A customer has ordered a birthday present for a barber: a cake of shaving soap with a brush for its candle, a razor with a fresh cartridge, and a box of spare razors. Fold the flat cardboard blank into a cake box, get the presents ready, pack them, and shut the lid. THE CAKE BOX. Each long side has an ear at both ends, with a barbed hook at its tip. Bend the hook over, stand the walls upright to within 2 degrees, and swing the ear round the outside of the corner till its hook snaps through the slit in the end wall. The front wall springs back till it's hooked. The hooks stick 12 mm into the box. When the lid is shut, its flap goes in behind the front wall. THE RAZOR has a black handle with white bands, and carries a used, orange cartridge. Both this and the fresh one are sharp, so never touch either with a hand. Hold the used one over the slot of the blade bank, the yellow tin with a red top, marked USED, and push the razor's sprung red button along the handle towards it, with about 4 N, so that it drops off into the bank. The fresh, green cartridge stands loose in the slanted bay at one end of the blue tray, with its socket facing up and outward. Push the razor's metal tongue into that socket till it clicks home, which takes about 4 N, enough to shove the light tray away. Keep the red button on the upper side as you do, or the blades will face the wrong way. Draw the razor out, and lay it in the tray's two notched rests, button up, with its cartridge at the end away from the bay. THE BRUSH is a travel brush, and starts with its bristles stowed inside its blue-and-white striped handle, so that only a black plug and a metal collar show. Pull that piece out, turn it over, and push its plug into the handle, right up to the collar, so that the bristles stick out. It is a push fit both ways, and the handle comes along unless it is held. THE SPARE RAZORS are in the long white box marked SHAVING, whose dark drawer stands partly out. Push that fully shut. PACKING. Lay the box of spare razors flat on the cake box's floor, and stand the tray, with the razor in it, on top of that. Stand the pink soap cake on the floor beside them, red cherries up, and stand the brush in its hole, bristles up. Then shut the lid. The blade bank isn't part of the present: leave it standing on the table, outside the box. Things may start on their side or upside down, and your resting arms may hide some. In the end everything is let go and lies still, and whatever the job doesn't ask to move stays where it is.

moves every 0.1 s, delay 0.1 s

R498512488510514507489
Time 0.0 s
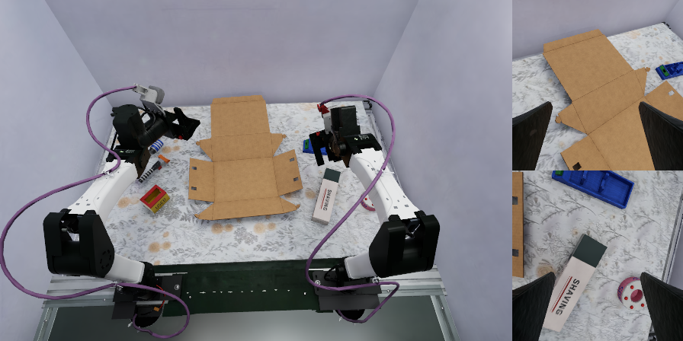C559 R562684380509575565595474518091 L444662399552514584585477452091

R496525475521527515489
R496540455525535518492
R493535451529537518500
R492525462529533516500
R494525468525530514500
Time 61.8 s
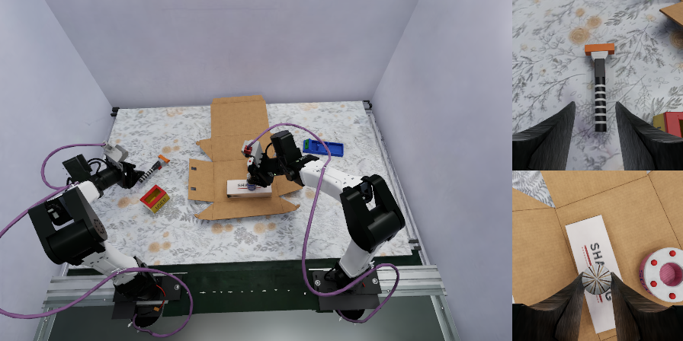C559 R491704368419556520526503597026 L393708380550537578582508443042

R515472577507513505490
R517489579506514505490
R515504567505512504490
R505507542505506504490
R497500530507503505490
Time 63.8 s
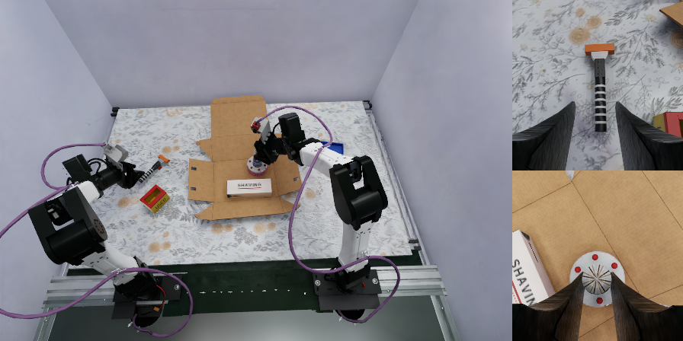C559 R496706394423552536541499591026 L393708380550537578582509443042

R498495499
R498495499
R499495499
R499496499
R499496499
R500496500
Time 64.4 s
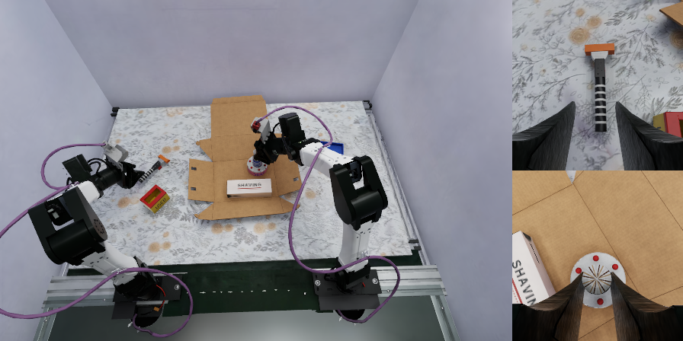C559 R496706393422552535541500591026 L393708380550537578582509443042

R500496500
R500496500
R500496500
R500497500
R500496500
R500497500
R500499500
R501500500
R501502501
R501504501499500500490
R501505501
R501507501
R501508502
R501509502
R501510502
R502510501
R502510501
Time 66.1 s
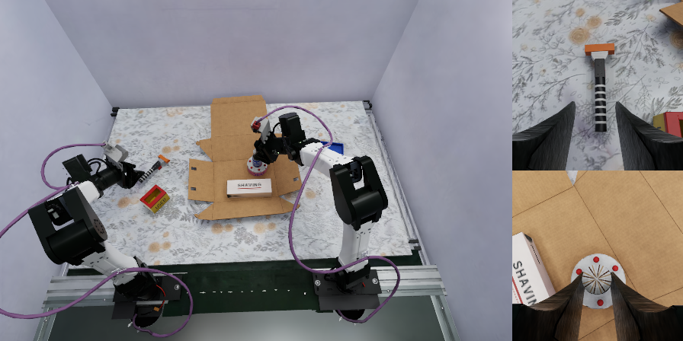C559 R496705393421551535541499591026 L393708380550537578582509443042

R502510501
R502510501
R502510501
R501510501
R500509500
R500508500
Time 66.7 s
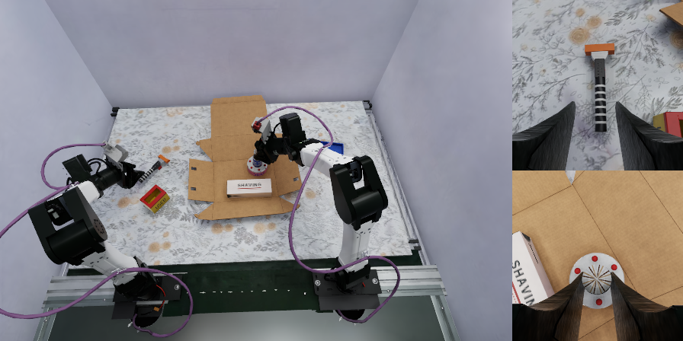C559 R496706394421551535541499591026 L393708380550537578582509443042

R500504500
hold
hold
R500503500
R500506500
R499509500
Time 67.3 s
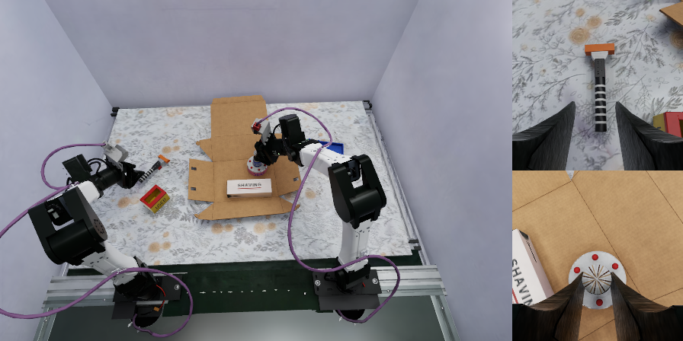C559 R496708394422552535541500591026 L393708380550537578582509443042

R499512500
R499513500499500499490
R499513500
R500508500
R500506500
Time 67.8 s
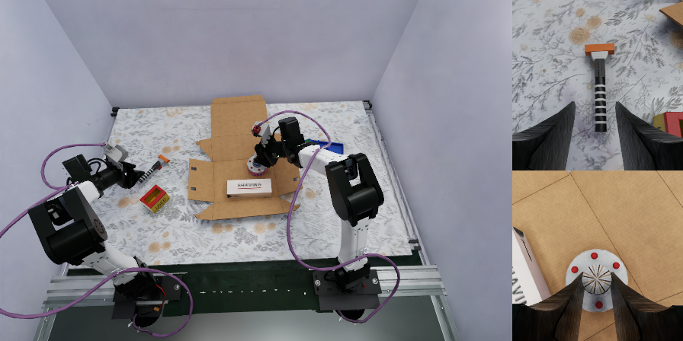C559 R496711394422552535541501591026 L393708380550537578582509443042

R500505499
R500505499
R500505499
R500505499
R500505499
R500505499
R501505499
R502505499
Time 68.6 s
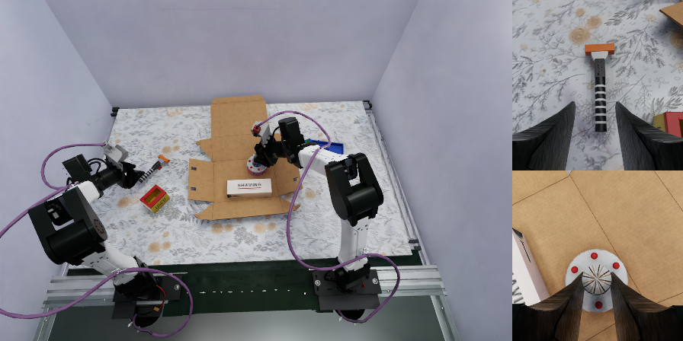C559 R496711394422551535541500591026 L393708380550537578582509443042

R502505499
R502505499
R501505499
R502505499
R502505499
R502505499
R501503499499501499540
R501500499500500499540
R502500499500501499540
R501495500501500500513
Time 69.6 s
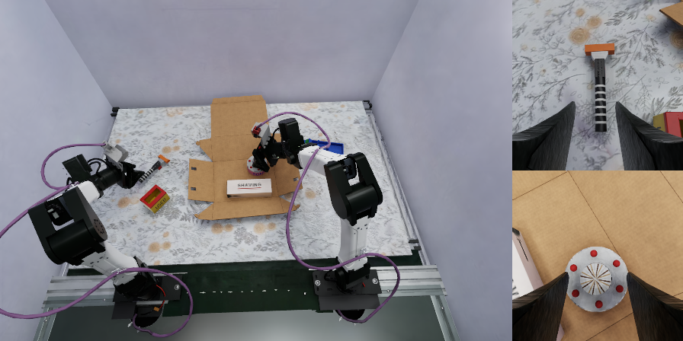C559 R497714394423553535541501591063 L393708380550537578582509443042

R512481493498502501509
R524472485494503501505
R536467486483516502500
R545462490472529503500
R541459499469538504500
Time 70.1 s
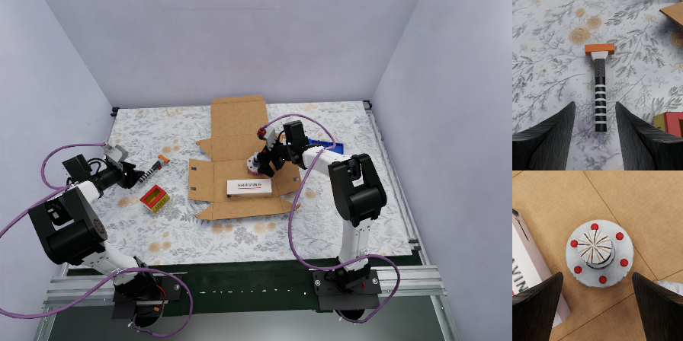C559 R504716390427559534549511587073 L393708380550537578582509443042

R536459506468541505500
R532456512471543505500
R533456514473544505500
R535462514474546505500
R535468512474547504500
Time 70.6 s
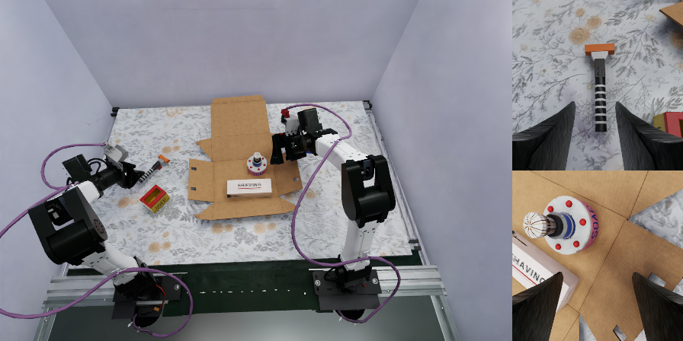C559 R519710392445574539582538543073 L393708380550537578582509443042

R535475511474548504500
R536480512474549504500
R537482511476550503500
R538482511478551503500
R539482511480552502500
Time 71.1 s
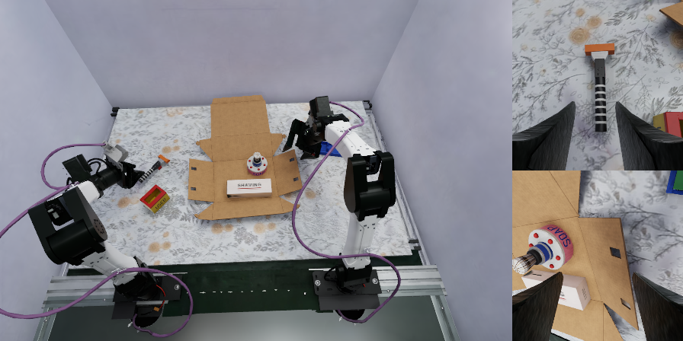C559 R532708396467587537588543479073 L393708380550537578582509443042

R539482512482553501500
R540484513484554499500
R541486512485555498500
R542489511487555497500
R543491510488556496500
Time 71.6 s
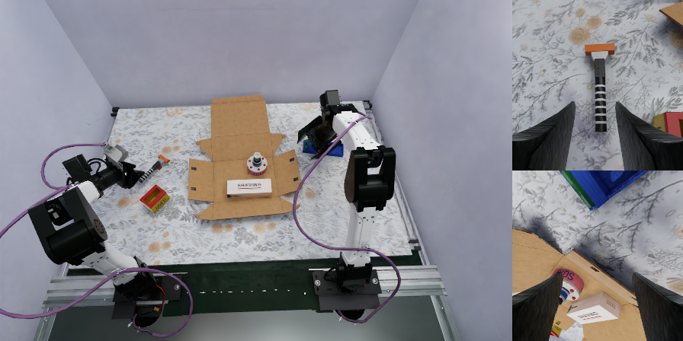C559 R546709401489595528558530424073 L393708380550537578582509443042

R544494509490556494500
R544495508490555493500
R540498513492549493500
R536500518494543493500
R526499520498528494500
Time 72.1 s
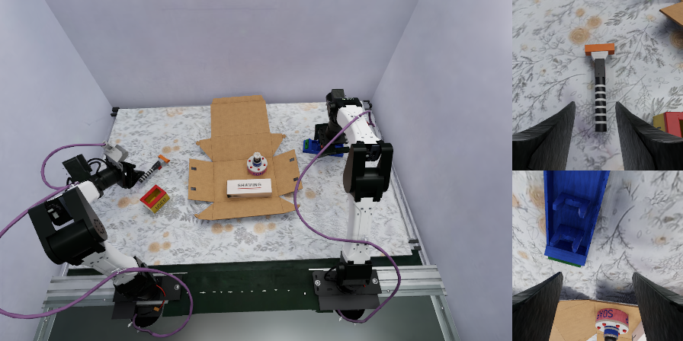C559 R559715406508599514504514401073 L393708380550537578582509443042

R516496519500515495500
R509490513501507497500
R506483512503504497500
R505480506503503498500
R505479502502502498500
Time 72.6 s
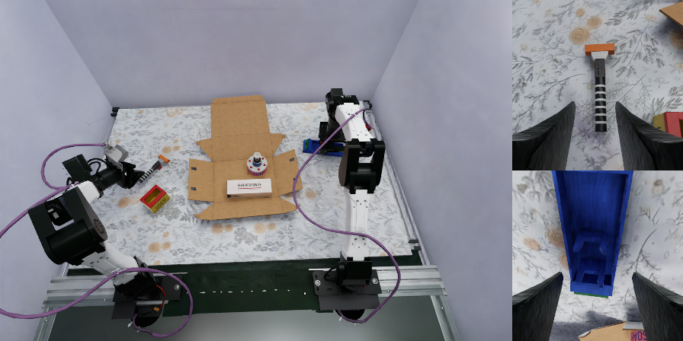C559 R563721413513599510488511401073 L393708380550537578582509443042

R505479501502502498500
R505479502503501498500
R505480502503501498500
R505480501503501498500
R504481502503501498500
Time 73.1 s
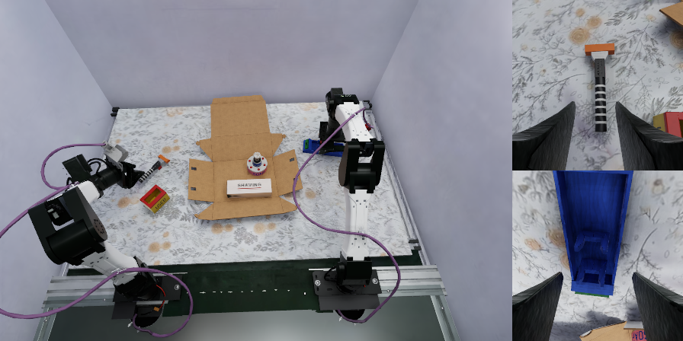C559 R563720413513599509488511401073 L393708380550537578582509443042

R504483502503501498500
R503486501
R502489500
R501490500
R500491501
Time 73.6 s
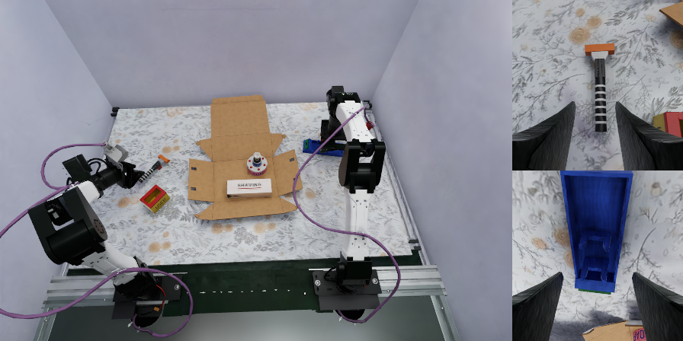C559 R564718413515598510487512402073 L393708380550537578582509443042

R499493501
R499497500
hold
R499503499
R499504499
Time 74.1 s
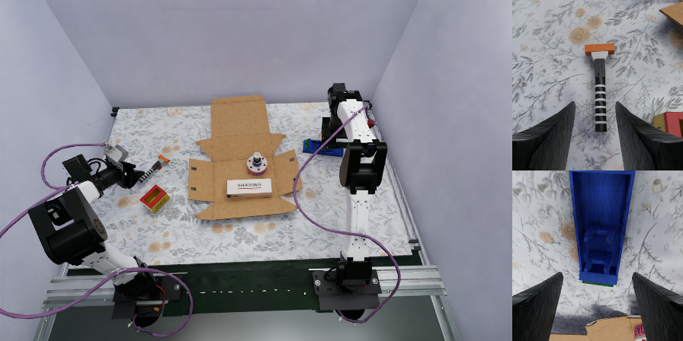C559 R564715414515598512487514402073 L393708380550537578582509443042

R499504499
R499503499
R499503499
R499503499
R499503499
R499503499
R499502500
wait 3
R501506503 L503504504499499499500
R503511504499501500500 L505509507498499498500
R503518504 L506515509497499497500
R503524504497501500500 L507522509495499497500
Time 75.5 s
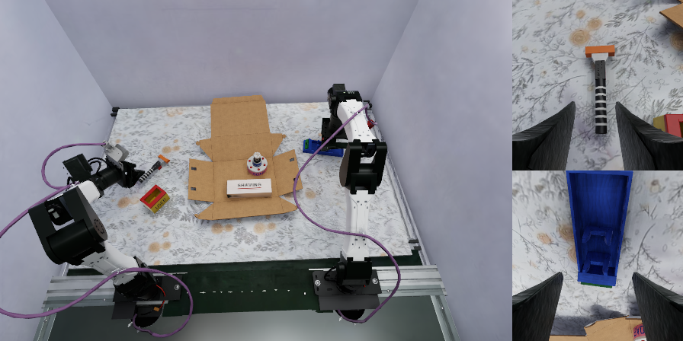C559 R564715413515598512487514402073 L394708381551537578582509443042

R502530504496501500500 L505528507494498497500
R502536502494501500500 L503528505494498497500
R502534502495501500500 L502527504495498497500
R502528503496501500500 L502528503494499497500
R502519504 L502525502495499498500
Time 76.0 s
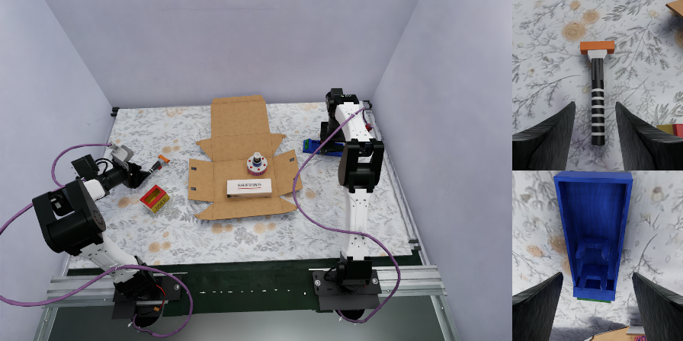C559 R564721413515598508486510402073 L395714383552538577582504443042

R502515503 L502521501496499498500
R502514503 L501513502
R502512503 L501509501
R502512503 L502508500
R502512503 L502508500
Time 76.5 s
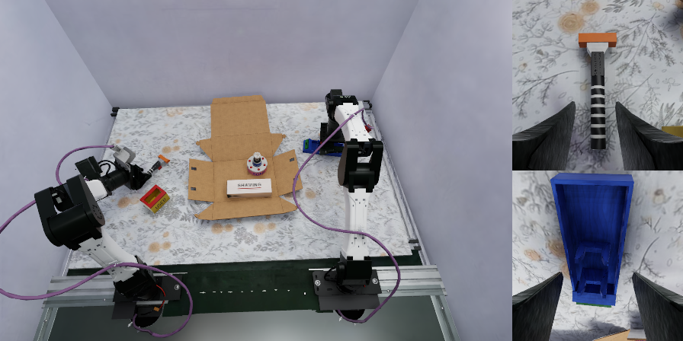C559 R564723413515599507486509401073 L395719384552540576582501443042

R502511503 L502509499497499499500
R502506503 L502509499497499499500
R502500504 L502509499
R501495504 L502507499
R501495502 L501504499
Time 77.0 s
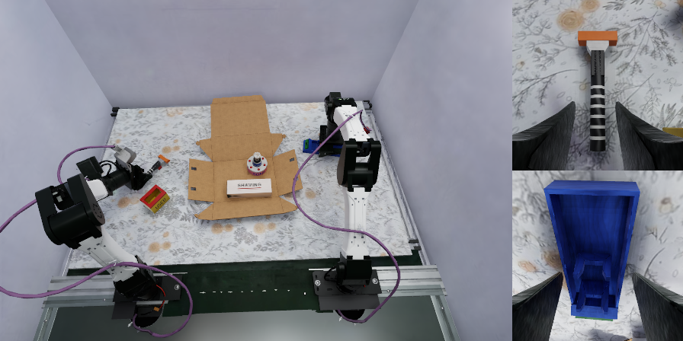C559 R565726414515599506485508401073 L396720384552540575583500444042

L501502499
R500501498 L501501498
R500501498 L501501498
R500501498 L501501498
R500500498 L501501498
R500501498 L501501498
R500501498
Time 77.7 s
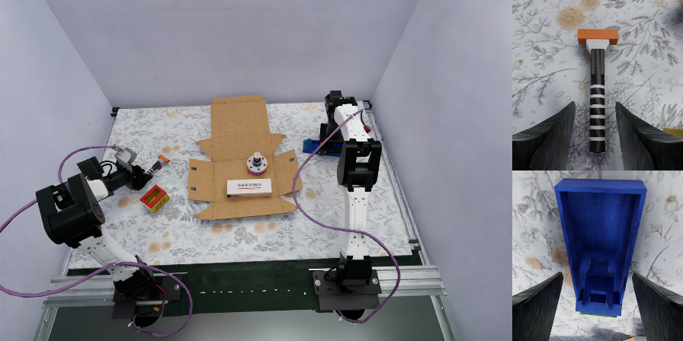C559 R565726415516599507485510402073 L396721384551541575583499444042

R500501498
R500501498
R500501498
R500501498
R500501498
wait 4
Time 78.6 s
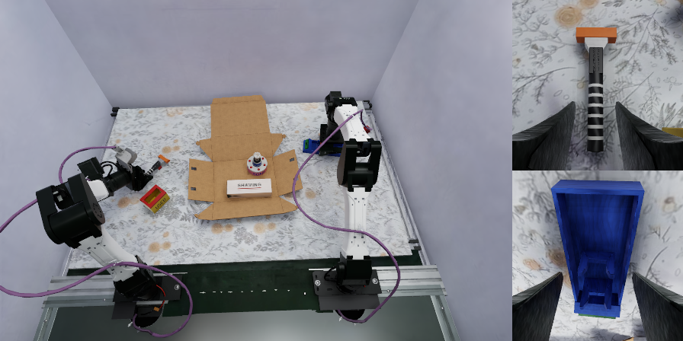C559 R565726415516599507485509401073 L396721384552541575583499444042

hold
hold
R500498500501499500460 L500499500500501500460
R500498500501500500460 L500499500500501500460
R500498501501500500460 L500499500500500500471
R500497501501500500460 L500499500500500500486
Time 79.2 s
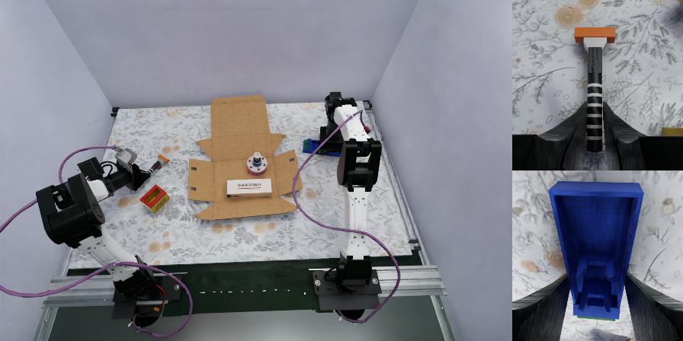C559 R565727414516599506485509401056 L396721384552541575583499444015

R500497501501499500460 L500499500500500500486
R500497501501499500460 L500499500500500500486
R500497501
R500497501
R499481498502496500490 L500486498501499501490
R499466495503493500490 L500473497502499502490
R498459487503476498490 L500461491496490501490
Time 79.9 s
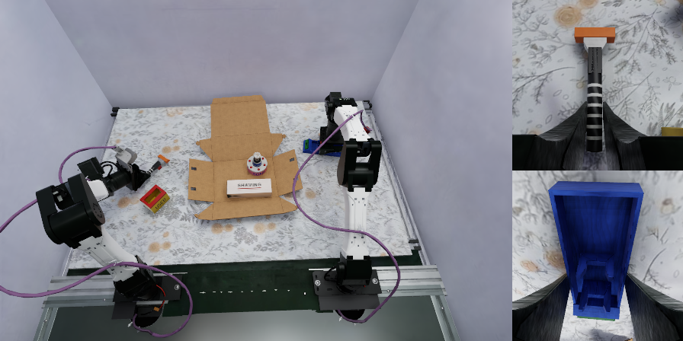C559 R565726414516599507486509401056 L396721383552541575583498444015

R497455480502461497490 L499454487490482501490
R495464474499450497490 L502460478478470498490
R494475475498444497490 L505472469467462493490
R492486475496442497490 L507482464460456491490
R490492474495441498490 L504483464459454491490
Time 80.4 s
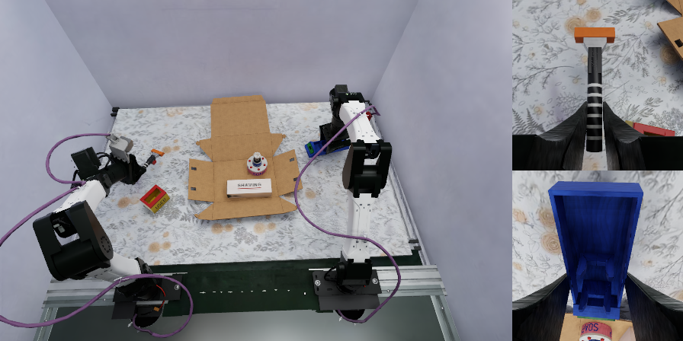C559 R565713405515598512530507405056 L399704377535553578593492463015

R488491476496440499490 L503480466460453492490
R486487479498440499490 L503478465462452493490
R483485480499439500490 L504478464462452494490
R478485481500439500490 L506478462462453494490
R473487480500438500490 L506480462462453494490
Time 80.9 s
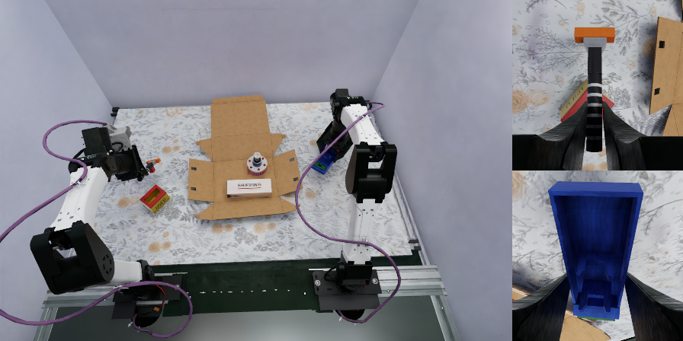C559 R565711394511599511582498443056 L405694368510581558596477515015

R470489480500438501490 L507485462460453494490
R467490480501439501490 L509489461460454494490
R465491481501440502490 L511489462460455495490
R461492481502441503490 L509493466465459496490
R457492481502441503490 L507496470468463498490
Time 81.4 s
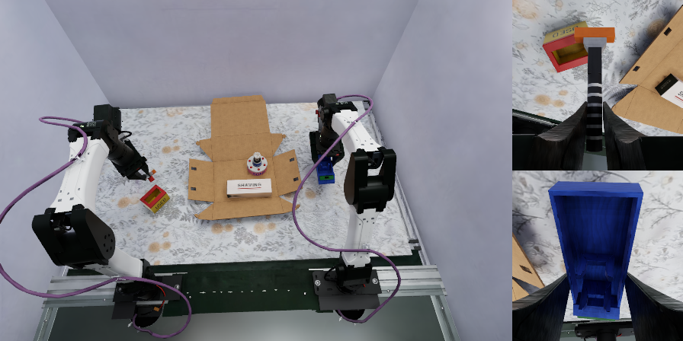C559 R557708383504599512600495508056 L411686359501598522574485565015

R454494481502441504490 L502504476478475500490
R452494481502441504490 L499509482487485502490
R448496481501442504490 L497509487494493503490
R445497480501443504490 L497510489496496503490
R434499481500445505490 L496506493498497504490
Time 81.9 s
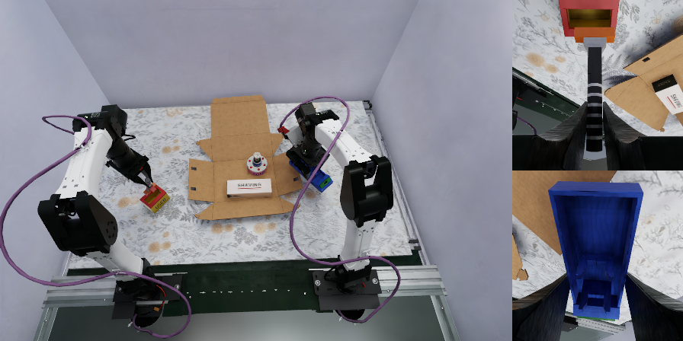C559 R545707374497599511577496564056 L413687353503600501558497582014

R425501481499447505490 L495502497500497504490
R415503486498454505490 L495500499501497504490
R408505491497461504490 L495501499501498504490
R406509499497468504490 L495501499501498504490
R408514502497472504490 L495501499501498504490
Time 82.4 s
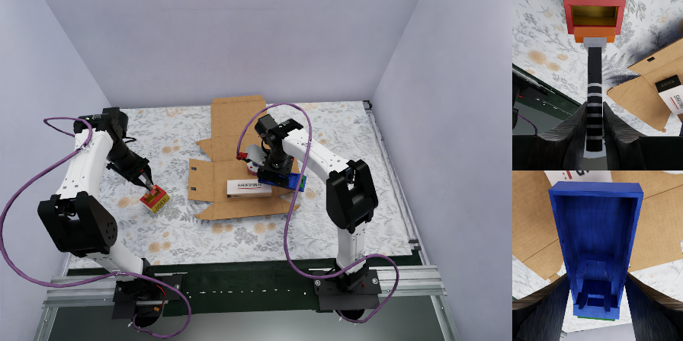C559 R516706367490599507522495598056 L413688351503600499557499582015

R429516499496479503490 L496500500501498503490
R448515497496484503490 L497500501
R467511496496490502490
R476509496496493502490
R481506497496495502490
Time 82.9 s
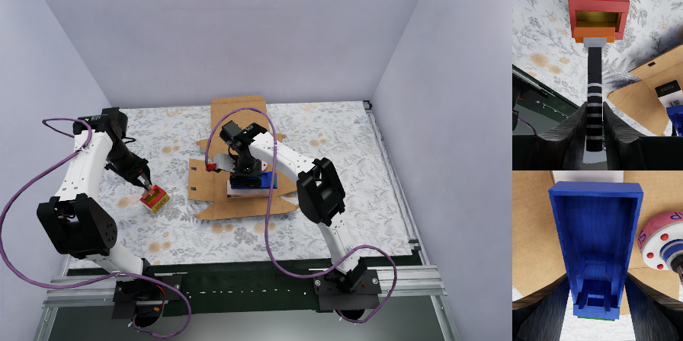C559 R495710368488599505500495600056 L412688351500600500555500583015

R483506496496496502490
R485505495496496502490
R486505495496497503490
R486505495497497503490
R486505495497497503490
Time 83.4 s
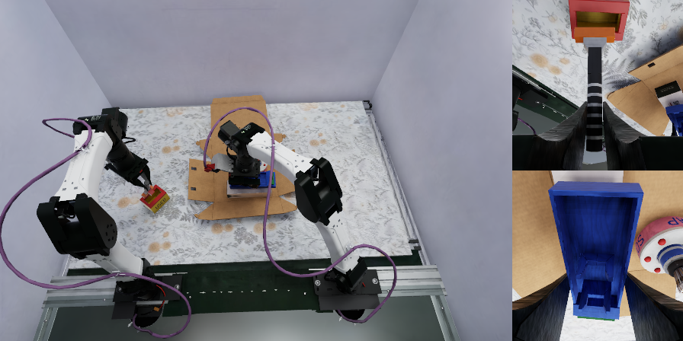C559 R494711369488599504498496600056 L412688351499600500555500584015

R487505495497497503490
R490504496497498502490
R495502498
hold
R502499500
